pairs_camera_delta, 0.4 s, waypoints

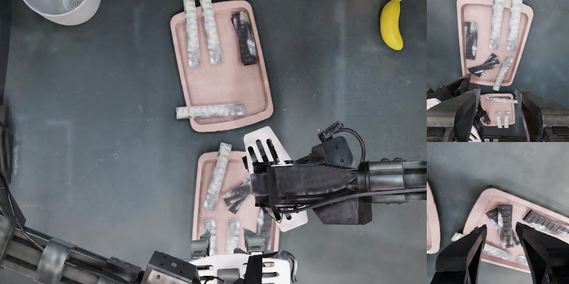R 83 62 797, 2 5 100, 36 93 -5, 34. L 20 138 695, 2 -23 97, -100 7 3, 46. Camera 854, -3 -5 -100

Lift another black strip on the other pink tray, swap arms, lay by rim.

R: position x=+3 y=+9 z=+8 rotation rx=+0.0 ry=+1.1 rz=+0.5 grip=-1 | L: position x=-9 y=-10 z=-27 rotation rx=-0.4 ry=-0.7 rz=-0.7 grip=+1
